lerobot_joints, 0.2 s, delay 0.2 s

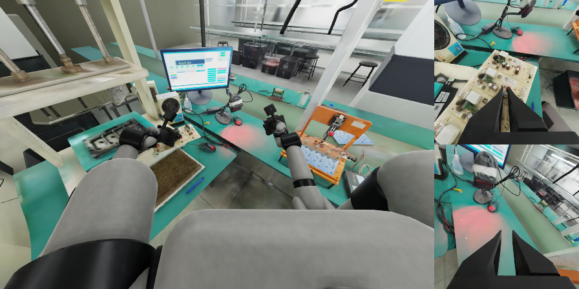R joints 2 8 1 -110 -23 28 -25, 672 -202 195, 92 16 -35, 30 -87 38, 20. L joints 9 42 14 -132 22 56 -33, 548 247 197, 67 -40 -63, -52 -86 0, 8. Torso joints 667. Base. Camera 63 59 640, 70 1 -72, 1 -100 0
{"right_j1.pos": 2.2, "right_j2.pos": 8.2, "right_j3.pos": 0.8, "right_j4.pos": -109.7, "right_j5.pos": -23.3, "right_j6.pos": 27.9, "right_j7.pos": -24.9, "right_grip.pos": 22, "left_j1.pos": 8.9, "left_j2.pos": 41.6, "left_j3.pos": 14.1, "left_j4.pos": -131.6, "left_j5.pos": 22.2, "left_j6.pos": 55.7, "left_j7.pos": -33.5, "left_grip.pos": 9, "t1.pos": 667.0, "forward.pos": 0.0, "left.pos": 0.0, "turn_left.pos": 0.0}

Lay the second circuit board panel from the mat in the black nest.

{"right_j1.pos": 2.2, "right_j2.pos": 8.2, "right_j3.pos": 0.8, "right_j4.pos": -109.7, "right_j5.pos": -23.3, "right_j6.pos": 27.9, "right_j7.pos": -24.9, "right_grip.pos": 22, "left_j1.pos": 8.9, "left_j2.pos": 41.6, "left_j3.pos": 14.1, "left_j4.pos": -131.6, "left_j5.pos": 22.2, "left_j6.pos": 55.7, "left_j7.pos": -33.5, "left_grip.pos": 0, "t1.pos": 667.0, "forward.pos": 10.6, "left.pos": 7.6, "turn_left.pos": 2.4}
